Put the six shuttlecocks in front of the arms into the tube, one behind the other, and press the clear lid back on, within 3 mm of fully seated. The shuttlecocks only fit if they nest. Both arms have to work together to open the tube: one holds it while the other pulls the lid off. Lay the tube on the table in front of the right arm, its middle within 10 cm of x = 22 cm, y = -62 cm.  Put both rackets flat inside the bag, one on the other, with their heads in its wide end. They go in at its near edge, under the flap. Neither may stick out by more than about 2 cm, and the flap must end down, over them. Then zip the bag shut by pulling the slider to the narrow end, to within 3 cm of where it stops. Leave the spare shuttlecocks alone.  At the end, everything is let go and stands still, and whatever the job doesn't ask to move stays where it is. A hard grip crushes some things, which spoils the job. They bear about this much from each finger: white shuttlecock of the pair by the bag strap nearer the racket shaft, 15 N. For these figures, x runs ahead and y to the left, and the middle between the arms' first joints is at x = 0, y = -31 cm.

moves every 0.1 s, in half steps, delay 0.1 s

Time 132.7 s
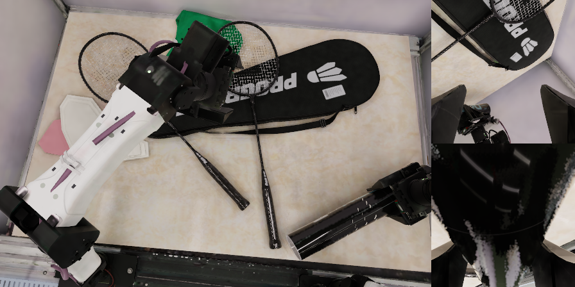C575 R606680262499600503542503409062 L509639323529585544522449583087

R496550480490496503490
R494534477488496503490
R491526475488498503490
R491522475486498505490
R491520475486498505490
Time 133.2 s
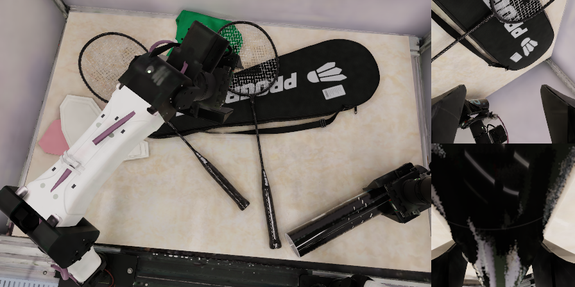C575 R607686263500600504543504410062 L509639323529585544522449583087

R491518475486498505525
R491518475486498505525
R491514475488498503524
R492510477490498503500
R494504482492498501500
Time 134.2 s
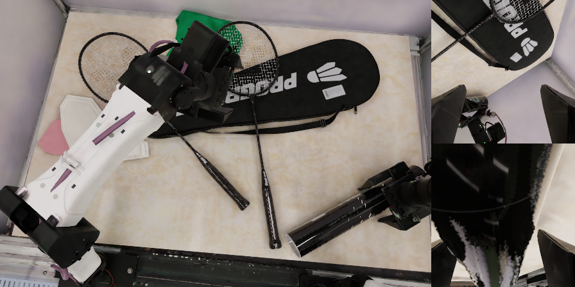C575 R607689260499600500544500410086 L509639323529585544522449583087

hold
hold
hold
hold
R498482500 L494514484497504508496
R498464500 L491526467496508517500
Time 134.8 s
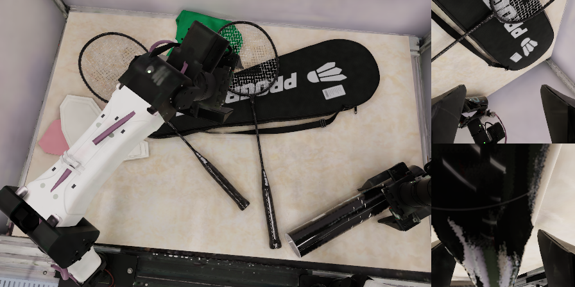C575 R606689260499600499544499410086 L509639323529585544522449583086

R498424500 L481554430489520535486
R503384508 L470582396483530552489
R505362512508500497500 L455606366477538569480
R503360506506500497500 L443610351475540577487
R495392492 L433606348476542579480
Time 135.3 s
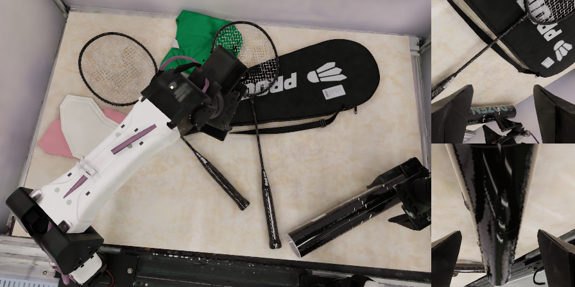C575 R607675261499600499544500410086 L510649310517592536542460581066

R490420485 L427604348476542581488
R490450485 L428606377479534570486
R493464491 L430606402484528560494
R500474498 L440598442488516543500
R502476504508502497500 L449586469491510531500
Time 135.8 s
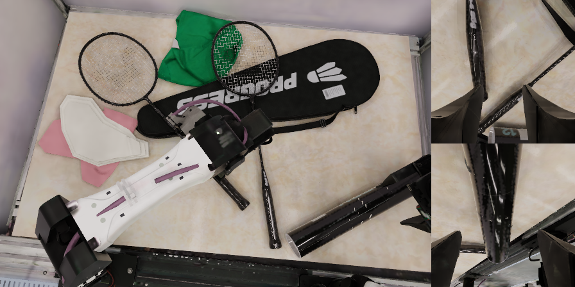C575 R606665259496600495544497410086 L506667286490596526569488571045

R505478508510502495500 L465556489496504520500
R505478510510502495500 L473538493495504515500
R505480510510502495500 L473526493495504515500
R505486508506502497500 L471524489493504515500
R502494504 L469524487493502515500
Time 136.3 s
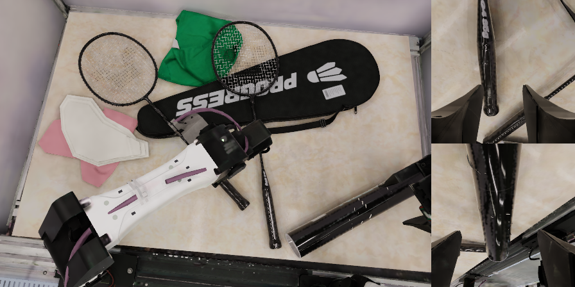C575 R606663260498600498544499410086 L505673285486596526571491570045

L469524487493502515500
R498504500 L471522487493502515500
R498504500 L477514490495502511500
R498504502 L483506494497500508500
R498504502 L487502495
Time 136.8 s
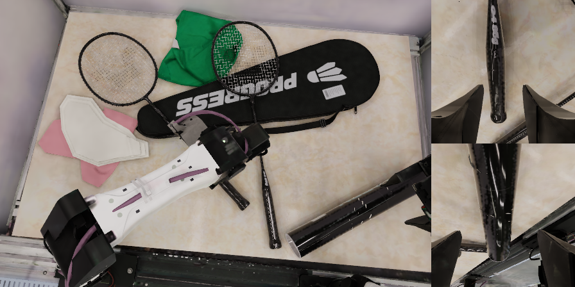C575 R607662260499600499544500410086 L502676284482595524572496569045

R498504502 L494498497
R498504500
R498504500
hold
hold
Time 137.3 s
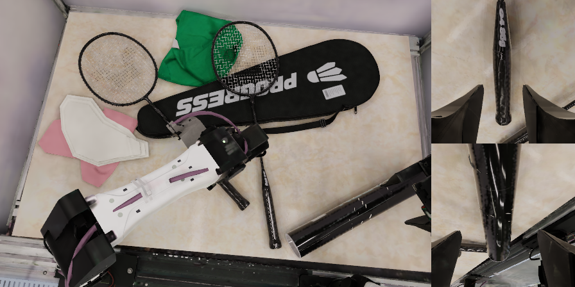C575 R607662260499600499544500410086 L501676284480595523573499569045

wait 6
L502512502
L500528500
L500552500
L500570500
L506564503
L511554507503502494500
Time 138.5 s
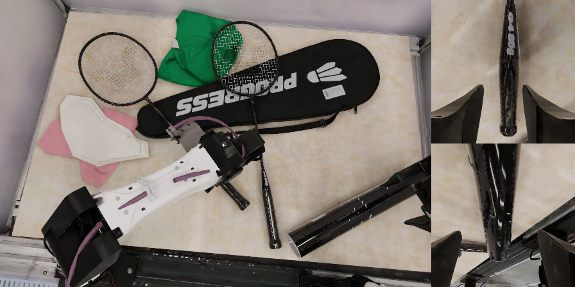C575 R606662260498600499543499410086 L499683282478595522572501569045

L515536509503502494500
L515526509503502494500
L513518509503502494500
L509514505
L504510504
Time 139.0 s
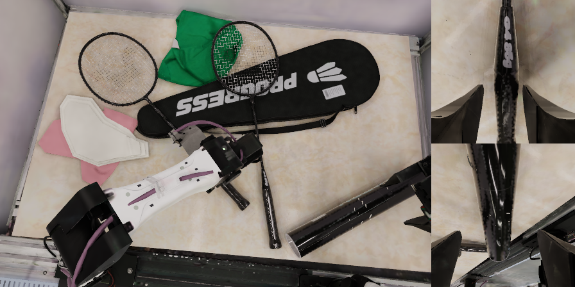C575 R606662259498600498543499410086 L500688283479595523572499569045

L506506501
L504506502500502498460
L504506500500502498460
L502506500500502500468
L502504498498502500476
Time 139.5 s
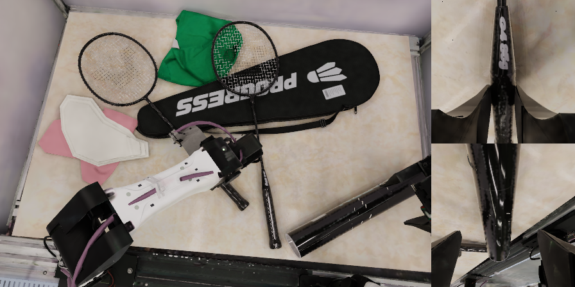C575 R606662259498600498543499410086 L500689283480595524572498569025

L502504500498502500476
L500504500498500500476
L502504500
L502504498
L502504498
L502504498
L502504500
L502504500
hold
L502504498
L502504498
L502504498
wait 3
R483500512502490500500 L500484498500500500490
R466500521502482498500 L498466498502502502490
R428500543502466498490 L478442498504506504490
R395500561504450498490 L458418498507510505490
R375500575504442498484 L422410500509520505490
R370498585508438495491 L395404498512528503490
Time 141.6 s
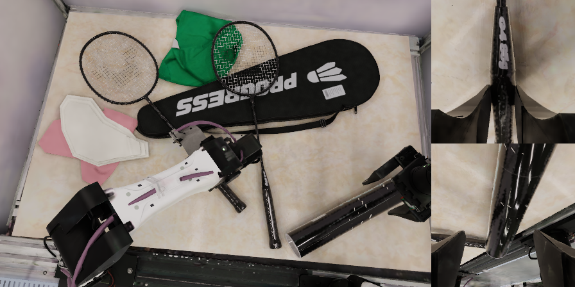C575 R594663264498600497560499420076 L498688282479595523575501566025

R373492595512440495486 L365410499514532503490
R373492597514440495491 L360422508518534500490
R373492597514440495486 L366438511518538500490
R373492597514438495491 L370446511518542500490
R371492593516434494486 L373452513518544500490
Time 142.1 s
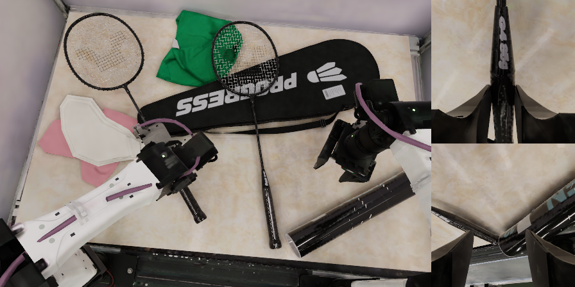C575 R567664280499600498588501452055 L474678278482595526586503551025

R372490589513432493491 L375456512520546500490
R374488583511430493486 L378460508518546498490
R375488579509430493492 L382464506516548498490
R398508562507438493490 L384466505516548498490
R422528546505446493495 L384468505516550498490
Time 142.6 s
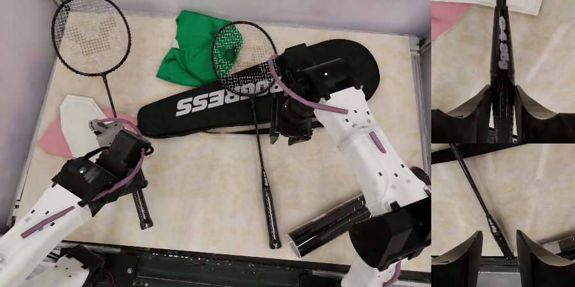C575 R539665300498600507600503492036 L448674277487594532595502532025

R462540520501464492500 L394470504516552498490
R489540511503478494500 L402470506516552498490
R501520508506488495500 L428474507516548498490
R501504510508492497500 L451476511516542498490
R498488516512492499500 L481478512516532496490
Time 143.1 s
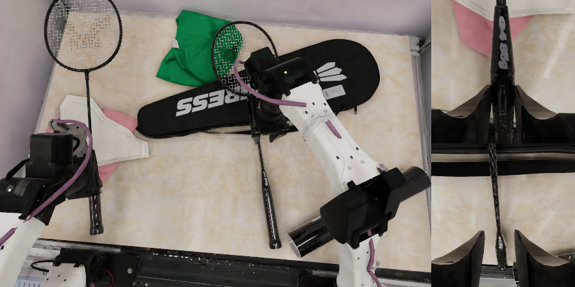C575 R532674301500600502600500509032 L426672274494594534599502513025

R496484519512494501500 L498478516516524496490
R496484519512494501500 L506478516518514496490
R496484517512494501500 L506478516518508496490
R495484515510494501500 L506478516518502496490
R495484511508496501500 L504478516518500496490
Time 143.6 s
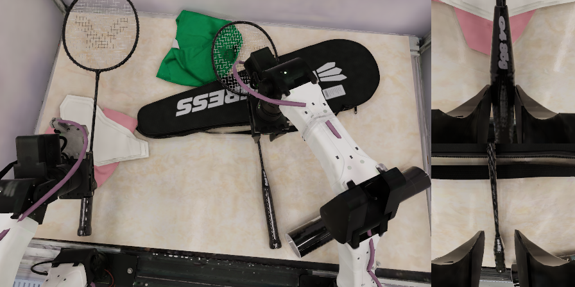C575 R532674302500600503599499510032 L425672274499594534600501500025

R495484507506498501500 L504480516516498496490
R494484505506500501500 L501488514510498497490
R496486502 L501496510
R498488502 L500500504
R500490500
